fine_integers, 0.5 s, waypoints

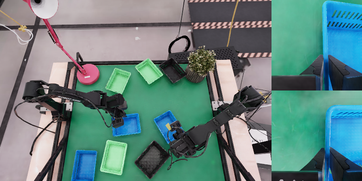R -137 -188 48, 13 19 -97, 85 48 21, 4. L -9 95 49, -12 -53 -84, -97 -12 21, 5. Camera -265 2 1005, 40 3 -92, 0 -100 -3
-13702,-18776,4806,15571,26856,3684,436,-863,9451,4922,20067,-16670,3542,504

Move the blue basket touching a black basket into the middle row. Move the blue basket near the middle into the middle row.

-13836,-18798,6932,15603,26889,3632,0,-803,9419,7032,20055,-16665,3554,0
